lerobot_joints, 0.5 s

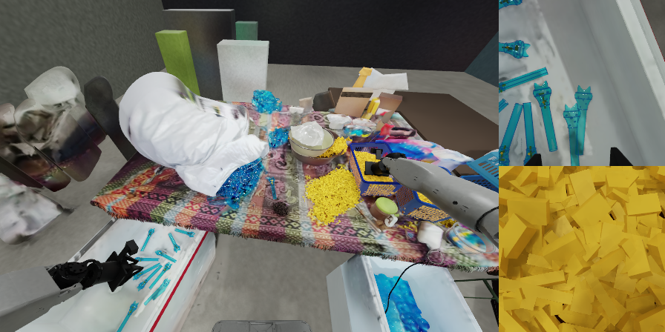R joints -55 -54 70 56 -89 -39 -12, 751 -556 51, 51 -10 -85, -17 -98 1, 9. L joints 30 96 -83 -109 56 8 12, 326 481 1, 35 -31 -88, -66 -75 0, 35. Torso joints -371. Base. Camera 161 59 715, 69 0 -72, 0 -100 0
{"right_j1.pos": -54.7, "right_j2.pos": -54.3, "right_j3.pos": 70.2, "right_j4.pos": 55.9, "right_j5.pos": -89.0, "right_j6.pos": -38.6, "right_j7.pos": -12.1, "right_grip.pos": 10, "left_j1.pos": 29.6, "left_j2.pos": 96.1, "left_j3.pos": -83.1, "left_j4.pos": -108.9, "left_j5.pos": 55.7, "left_j6.pos": 8.2, "left_j7.pos": 12.4, "left_grip.pos": 38, "t1.pos": -371.0, "forward.pos": 0.0, "left.pos": 0.0, "turn_left.pos": 0.0}

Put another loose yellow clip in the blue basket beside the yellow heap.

{"right_j1.pos": -54.8, "right_j2.pos": -54.2, "right_j3.pos": 70.2, "right_j4.pos": 55.6, "right_j5.pos": -89.0, "right_j6.pos": -38.4, "right_j7.pos": -12.0, "right_grip.pos": 24, "left_j1.pos": 29.6, "left_j2.pos": 96.1, "left_j3.pos": -83.1, "left_j4.pos": -108.9, "left_j5.pos": 55.7, "left_j6.pos": 8.2, "left_j7.pos": 12.4, "left_grip.pos": 39, "t1.pos": -371.0, "forward.pos": 0.0, "left.pos": 0.0, "turn_left.pos": 0.0}
